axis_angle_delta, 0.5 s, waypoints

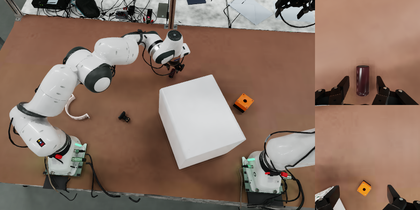R 546 -490 503, 8 -2 -100, -3 -100 2, 89. L 550 -28 49, 14 -6 -99, -33 -95 1, 54. Camera -229 21 1134, 43 3 -90, 8 -100 1

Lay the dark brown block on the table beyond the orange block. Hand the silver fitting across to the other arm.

right position: -0.3 8.4 -7.7; rotation: 0.06 0.20 -0.98 3.7
left position: -0.2 7.7 4.2; rotation: 0.12 0.09 0.99 5.1
